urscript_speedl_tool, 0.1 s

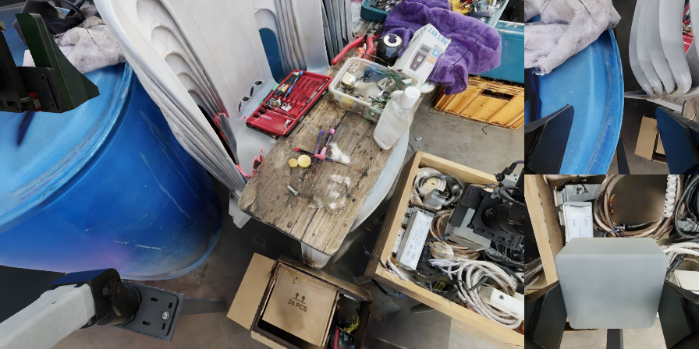R 449 708 177, 17 92 36, 88 2 -47, 82. L -313 253 282, 16 57 80, 98 0 -19, 87. Camera 558, -9 89 44, 99 10 0

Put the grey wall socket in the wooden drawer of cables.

speedl(in_tool([0.011, 0.018, 0.138, 0.00, -0.10, 0.03]), a=5) # right
rq_move(135) # right
speedl(in_tool([0.000, 0.000, 0.000, 0.00, 0.00, 0.00]), a=5) # left
rq_move(0) # left
